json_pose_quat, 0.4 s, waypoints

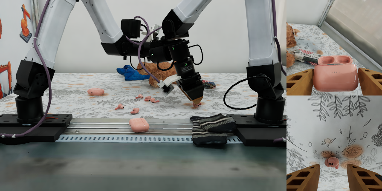R 181 -149 28, 7 -33 -94, 98 19 1, 37. L 382 -88 161, 43 -90 -11, -73 -41 55, 60. Camera -617 -5 263, 96 3 -27, 3 -100 0
{"right": {"position": [0.181, -0.149, 0.028], "rotation": [0.132, 0.629, 0.759, -0.105], "gripper": 0.037}, "left": {"position": [0.382, -0.088, 0.161], "rotation": [0.503, 0.716, -0.199, 0.440], "gripper": 0.060}}

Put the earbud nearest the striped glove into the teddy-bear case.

{"right": {"position": [0.180, -0.151, 0.015], "rotation": [0.130, 0.641, 0.749, -0.103], "gripper": 0.038}, "left": {"position": [0.382, -0.088, 0.158], "rotation": [0.503, 0.720, -0.197, 0.436], "gripper": 0.050}}
